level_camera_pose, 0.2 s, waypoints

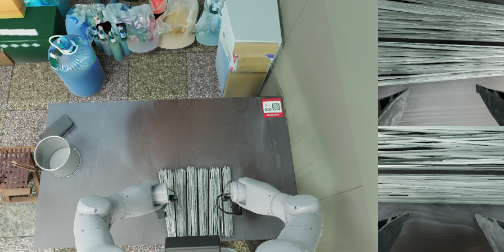R 210 1535 194, -1 100 -1, 0 1 100, 82. L -125 1534 182, 1 100 -1, 15 -1 -99, 82. Camera 1571, 0 94 34, 100 0 0
R552884299499600499500501600082 L469884296501600499515499401082

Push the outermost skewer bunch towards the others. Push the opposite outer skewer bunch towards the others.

R555880299500600499500501600083 L466880297500600500516500401082
